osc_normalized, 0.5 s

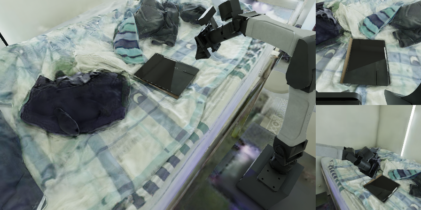R 479 -136 241, 76 14 -64, 23 -97 6, 74. Camera 85 515 774, 46 -45 -77, -71 -70 -2

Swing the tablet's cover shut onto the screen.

done
